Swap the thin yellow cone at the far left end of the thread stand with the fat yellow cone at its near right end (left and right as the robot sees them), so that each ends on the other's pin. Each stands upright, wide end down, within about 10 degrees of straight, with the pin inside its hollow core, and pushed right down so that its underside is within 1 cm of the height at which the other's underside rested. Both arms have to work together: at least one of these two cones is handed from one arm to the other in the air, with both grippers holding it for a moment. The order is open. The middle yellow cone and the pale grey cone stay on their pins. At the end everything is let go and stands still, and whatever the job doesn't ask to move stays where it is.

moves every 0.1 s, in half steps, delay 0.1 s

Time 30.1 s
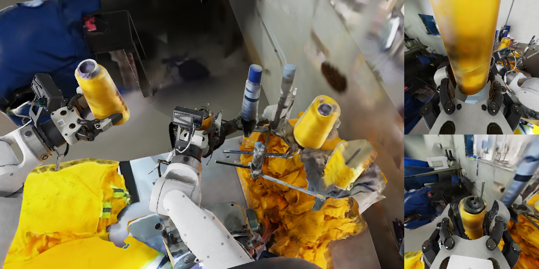C561 R503682371525505597597500475086e539689251 L454646355580500561561500420074e405659238

R500500502500500500460
R500500502500500500460
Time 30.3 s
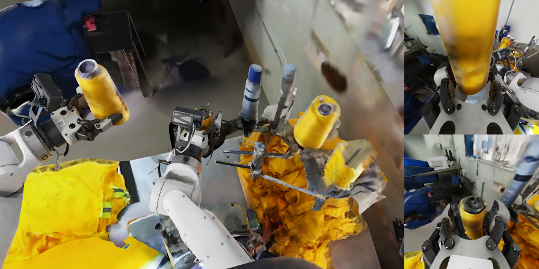C561 R503682371525505597597500475081e539689251 L454646355579500561561500421074e405659238

R500500500500500500460
R500498500500500500460
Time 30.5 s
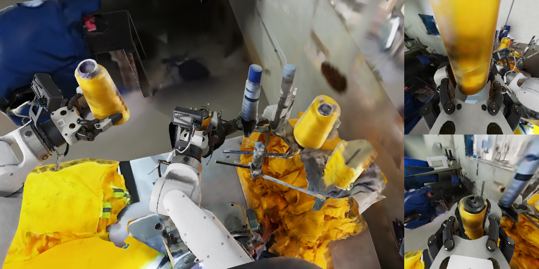C561 R503682371525506597597500475051e539689251 L454646355579500561561500421074e405659238

R500498500500500500460
R500498500500500500460
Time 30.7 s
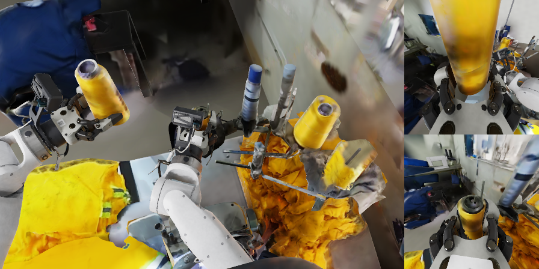C561 R503682371525506597597500475047e539689251 L454646355579500561561500421074e405659238

R500498500502500500460
R500468500
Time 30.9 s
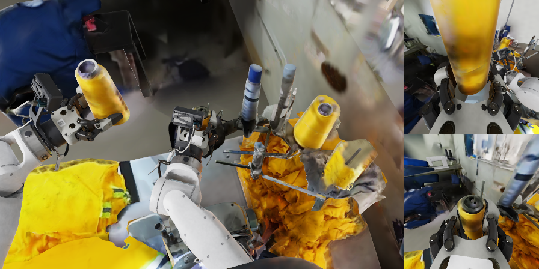C561 R503682371525506597597500475047e539689251 L454646355579500561561500421074e405659238

R500440500
R498416502
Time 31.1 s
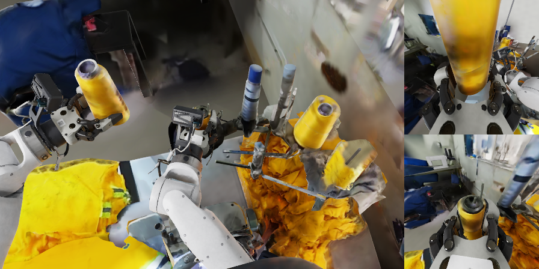C561 R503682371525506597597500475047e539689251 L454646355579500561561500421074e405659238

R498440502
R498444500
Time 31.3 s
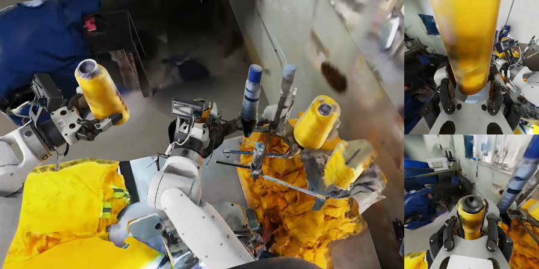C561 R503672371525506597597500475047e539688253 L454646355579500561561500421074e405659238

R498436500 Le488486495
R498416500 Le486484495
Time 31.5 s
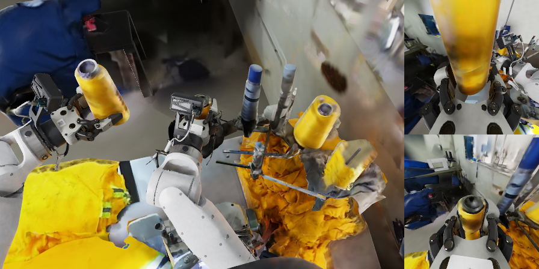C561 R503670371525506597597500475047e538687254 L454646355579500561561500421074e405659238

R498440500
R500444500
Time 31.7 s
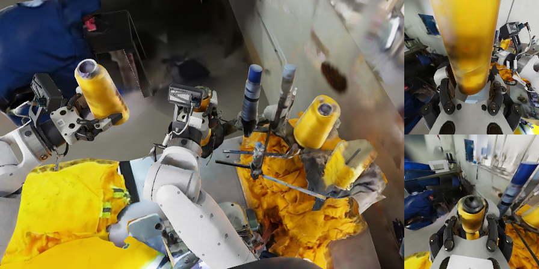C561 R502660371525505597597500475047e537685255 L454646355579500561561500421074e404658238

R500438500
R500418500e499474536
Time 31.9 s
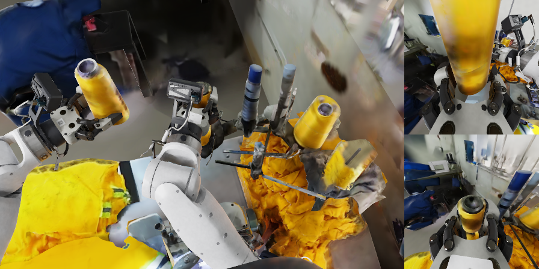C561 R502656371525506597597500475047e536684257 L454646355579500561561500421074e404658238

R500442500e509482537
R504438502 Le488486495
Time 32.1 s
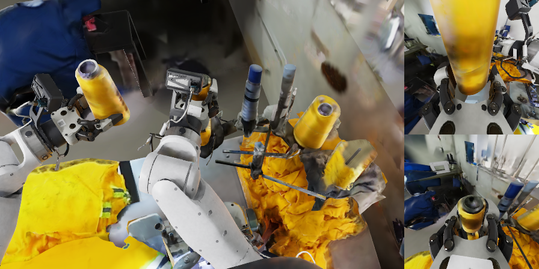C561 R502649371524506597597500476047e535682260 L454646355580500561561500420074e404657238

R504432502 Le488484497
R502416500
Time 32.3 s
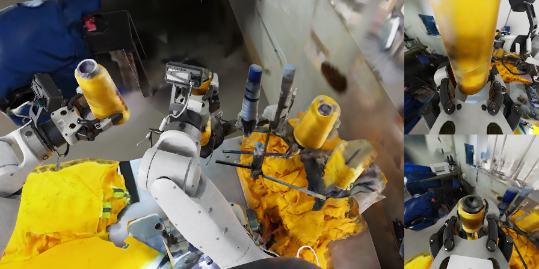C561 R502644371525506597597500475047e535680262 L454646355579500561561500421074e403656238

R500440500e507474535
R515448493502496500490e527490535
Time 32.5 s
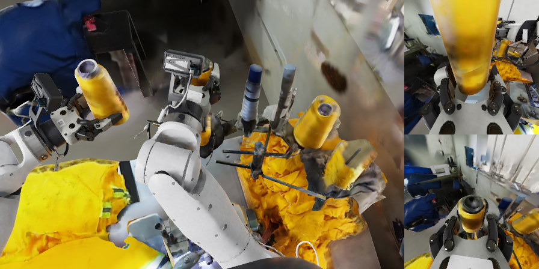C561 R502637371524506597597500476047e535677265 L454646355579500561561500421074e403656238

R533442489502492498490
R541430486502490500490
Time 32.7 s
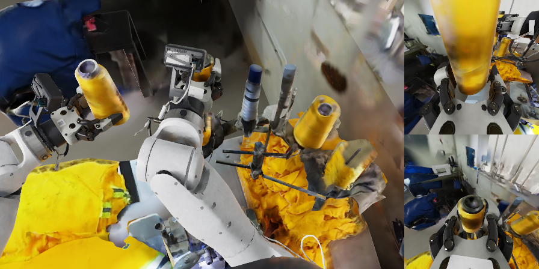C561 R504632370522506597597499478047e537676268 L454646355580500561561500420074e403656238

R529456493
R541476488502492502490e539514514 Le490486497
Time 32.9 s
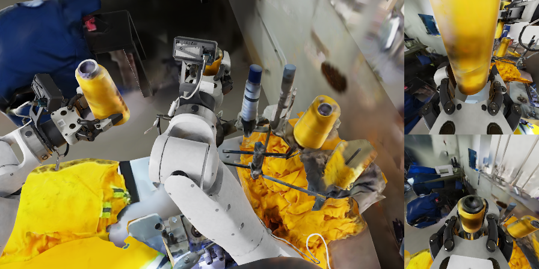C561 R507626369519506598598500481047e539676269 L454646355580500561561500420074e402655238

R554488481500484500490e559532509 Le490484497
R575480475504484498490
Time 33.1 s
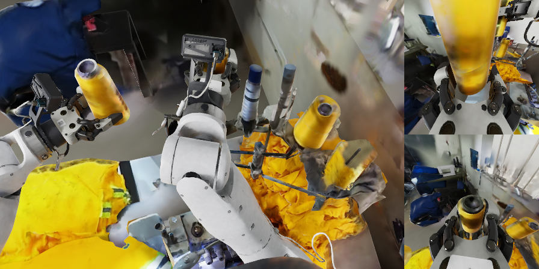C561 R510624367514506599599500486047e543678270 L454646355579500561561500421074e402654237

R554490483502490500490
R554494485500490500490
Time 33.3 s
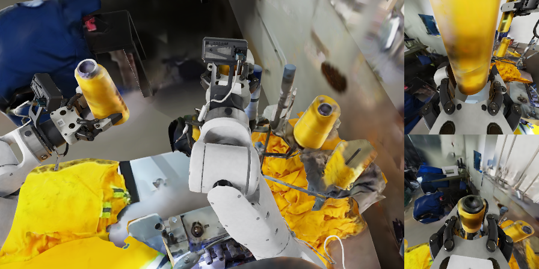C561 R517622365509505599600500491047e548681271 L454646355579500561561500421074e402654237

R558496479500484500490
R576490477502486502490e536530481
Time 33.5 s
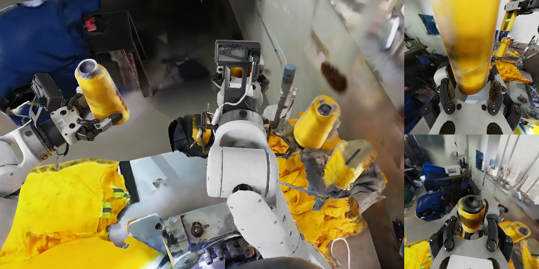C561 R519622363505506600600499495047e551682271 L454646355579500561561500421074e402654237

R556496485500492500490e512522481
R554500485500492502490 L518502504e496492502
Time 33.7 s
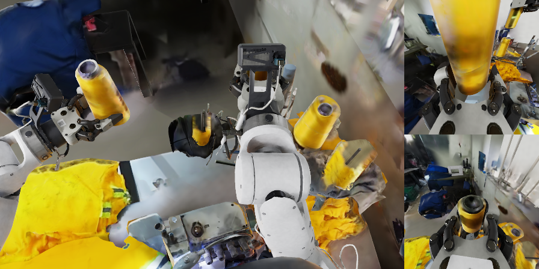C561 R528620361499505600600499501047e555685269 L454646355580500561561500420074e401653237

R558502481500486502490 L537506507500498500490e502496504
R578498479500488500490 L550510507
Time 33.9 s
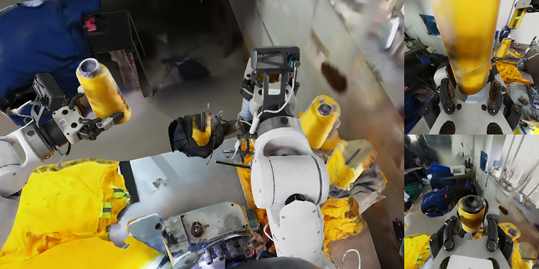C561 R532620359494505600600500506047e557687268 L456647356579500562562500421074e401653238

R558500485500494500490 L536506503
R557502487502494500490e511514485 L536508505
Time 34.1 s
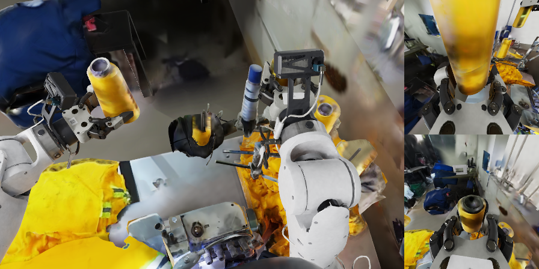C561 R539620357490505599599500510047e560688267 L460647356579500562562500421074e402653239

R562508486500488500490e514516483 L539510508500498500490
R578506481500490502490 L552512507
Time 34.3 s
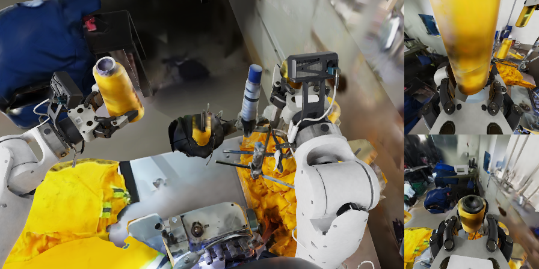C561 R543620356485505599599499515047e562690266 L463647357578500562562500422074e403654239

R555504487 L536510503
R557506489500496500490 L536510505
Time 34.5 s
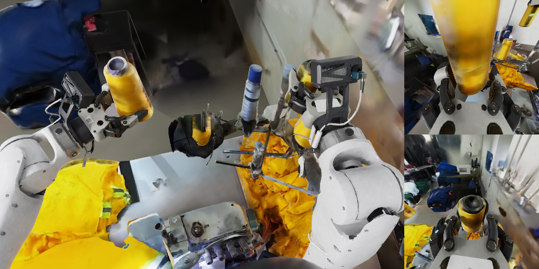C561 R550620354482505598598500518047e564691265 L467648358578500562562501422074e404655240

R562510486500490500490 L539510508500498500490
R582510483500494500490 L552512507
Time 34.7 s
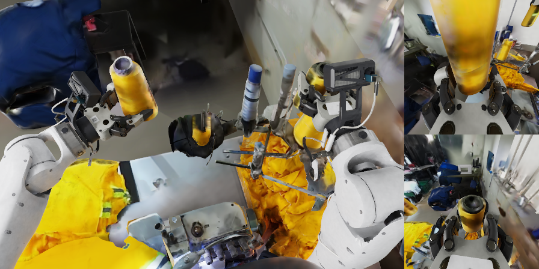C561 R554621352478505597598500522047e566691265 L470649359578500563563501422074e406655242

R557508489 L536510503
R557506491500496500490e555506493 L536510503
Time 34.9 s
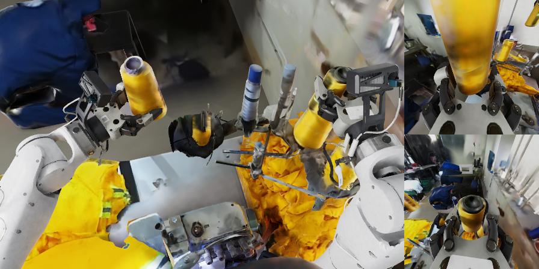C561 R561622351476505597597500524047e570692264 L475649360578500563563501422074e407656243

R562510486500490500490e571508488 L539510508498498500490
R584514486500494498490 L550512507
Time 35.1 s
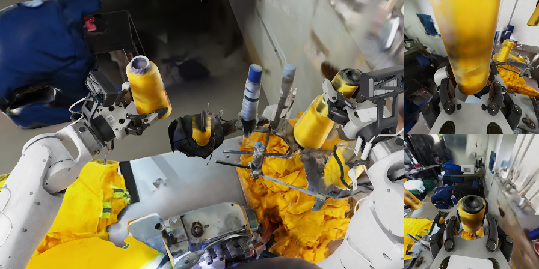C561 R566622350472505596596501528047e574693263 L478650361577500564564500423074e409657244

R557512491 L536510503
R553522493498498500490e563510468 L536510505
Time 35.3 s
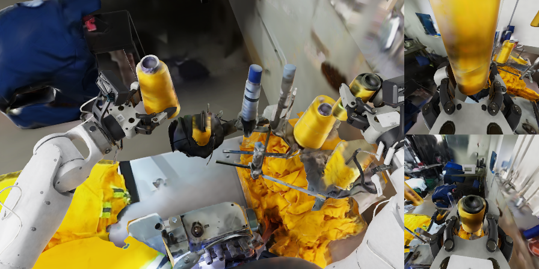C561 R573623348470505595595500530047e580693262 L482651361577500564564500423074e410657245

R555534489498492500490e577514449 L539512510500498500490
R573546489496496498490 L552510507
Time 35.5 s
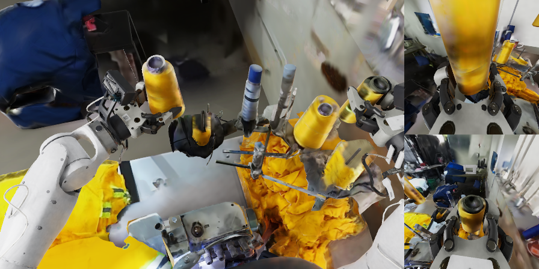C561 R576625347467504594594500533047e585694259 L485652362577500564564500423074e412658246

R551532493 L534508503
R533542495e533514443 L534510505
